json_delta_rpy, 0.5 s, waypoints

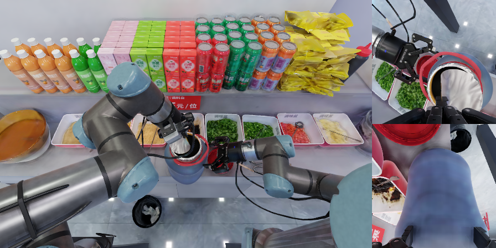R 365 -77 201, 14 80 -58, -98 17 0, 88. L 377 8 362, 13 -37 -92, -32 87 -39, 2. Camera 73 2 882, 55 0 -83, 0 -100 0

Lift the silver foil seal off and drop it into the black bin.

{"right": {"rotation": {"roll": 0.0, "pitch": 0.1, "yaw": 0.0}}, "left": {"position": {"x": -48.1, "y": 118.6, "z": 104.5}, "rotation": {"roll": -0.1, "pitch": -0.1, "yaw": 0.0}, "grip": 0.00}}
